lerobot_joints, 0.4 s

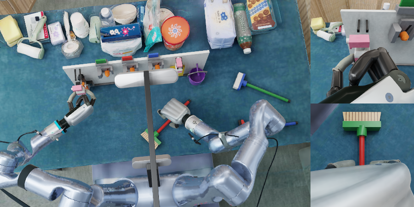R joints 49 -85 0 -110 -51 51 -49, 284 -77 37, -26 31 -91, 76 65 1, 27, tips -9 93 118, -23 122 145, -32 79 99, -43 85 79, -59 88 69. L joints -29 -74 1 -69 124 82 78, 394 248 178, 86 5 -50, 6 -100 1, 31, tips 14 93 121, 34 125 144, 27 81 76, 46 85 70, 60 86 57. Camera -5 -4 1591, 23 -2 -97, -8 -100 0
{"right_j1.pos": 48.9, "right_j2.pos": -85.1, "right_j3.pos": 0.0, "right_j4.pos": -109.9, "right_j5.pos": -50.6, "right_j6.pos": 51.5, "right_j7.pos": -48.8, "right_grip.pos": 26, "right_thumb_x.pos": -8.6, "right_thumb_y.pos": 92.7, "right_thumb_z.pos": 118.0, "right_index_x.pos": -22.7, "right_index_y.pos": 122.1, "right_index_z.pos": 144.7, "right_middle_x.pos": -31.8, "right_middle_y.pos": 79.5, "right_middle_z.pos": 99.3, "right_ring_x.pos": -43.1, "right_ring_y.pos": 85.1, "right_ring_z.pos": 78.7, "right_little_x.pos": -59.4, "right_little_y.pos": 87.8, "right_little_z.pos": 68.6, "left_j1.pos": -29.2, "left_j2.pos": -74.2, "left_j3.pos": 1.0, "left_j4.pos": -68.7, "left_j5.pos": 124.1, "left_j6.pos": 82.3, "left_j7.pos": 78.3, "left_grip.pos": 29, "left_thumb_x.pos": 13.9, "left_thumb_y.pos": 92.6, "left_thumb_z.pos": 120.7, "left_index_x.pos": 34.0, "left_index_y.pos": 125.3, "left_index_z.pos": 143.6, "left_middle_x.pos": 27.2, "left_middle_y.pos": 80.9, "left_middle_z.pos": 75.6, "left_ring_x.pos": 45.6, "left_ring_y.pos": 85.1, "left_ring_z.pos": 69.8, "left_little_x.pos": 60.4, "left_little_y.pos": 85.6, "left_little_z.pos": 57.5}

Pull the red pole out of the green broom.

{"right_j1.pos": 48.9, "right_j2.pos": -85.2, "right_j3.pos": -0.1, "right_j4.pos": -109.7, "right_j5.pos": -50.7, "right_j6.pos": 51.5, "right_j7.pos": -48.7, "right_grip.pos": 32, "right_thumb_x.pos": -8.6, "right_thumb_y.pos": 92.9, "right_thumb_z.pos": 117.7, "right_index_x.pos": -22.7, "right_index_y.pos": 121.9, "right_index_z.pos": 144.7, "right_middle_x.pos": -31.8, "right_middle_y.pos": 79.5, "right_middle_z.pos": 99.3, "right_ring_x.pos": -43.1, "right_ring_y.pos": 85.1, "right_ring_z.pos": 78.7, "right_little_x.pos": -59.4, "right_little_y.pos": 87.8, "right_little_z.pos": 68.6, "left_j1.pos": -31.3, "left_j2.pos": -73.0, "left_j3.pos": 0.9, "left_j4.pos": -67.0, "left_j5.pos": 124.3, "left_j6.pos": 82.7, "left_j7.pos": 75.3, "left_grip.pos": 0, "left_thumb_x.pos": 13.9, "left_thumb_y.pos": 92.5, "left_thumb_z.pos": 120.8, "left_index_x.pos": 34.0, "left_index_y.pos": 125.3, "left_index_z.pos": 143.6, "left_middle_x.pos": 27.2, "left_middle_y.pos": 80.9, "left_middle_z.pos": 75.6, "left_ring_x.pos": 45.6, "left_ring_y.pos": 85.1, "left_ring_z.pos": 69.8, "left_little_x.pos": 60.3, "left_little_y.pos": 85.6, "left_little_z.pos": 57.4}
